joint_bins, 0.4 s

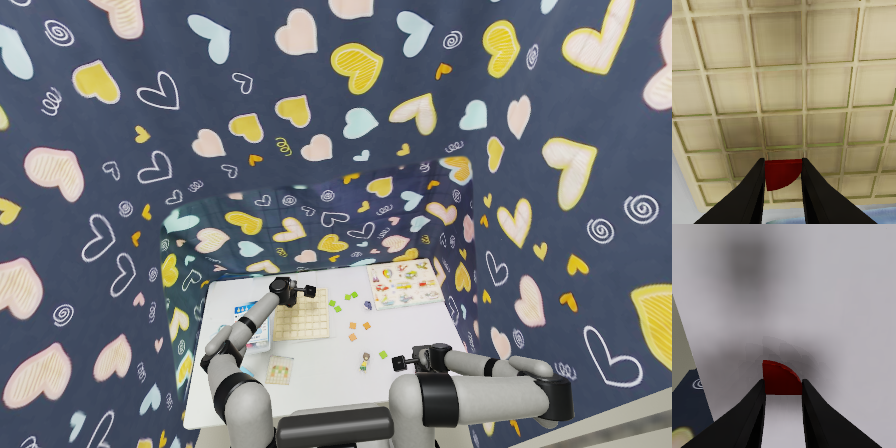R joints -57 85 -96 -122 -6 28 -36, 233 -306 38, 0 0 -100, 100 1 0, 23. L joints -42 26 -50 -77 -33 28 -76, 530 150 34, 0 0 -100, -100 8 0, 23. Camera -87 -1 1164, 67 -4 -74, -8 -100 -1

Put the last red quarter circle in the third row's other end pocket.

128 128 128 128 128 128 128 53 130 127 129 133 127 125 131 52
